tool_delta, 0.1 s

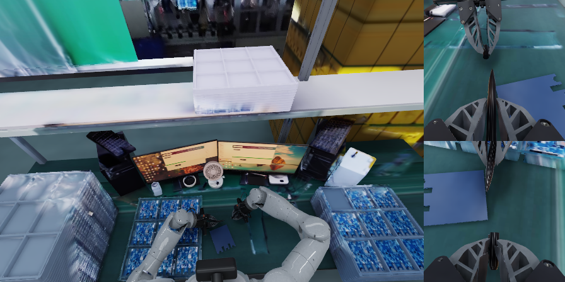R 98 1184 462, -55 83 -12, -22 -1 98, 10. L -20 1170 428, 76 62 16, 15 7 -99, 9. Camera 1248, -3 73 68, 100 4 0

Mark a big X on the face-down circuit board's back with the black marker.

R474503514501504501490 L498501497498495519491
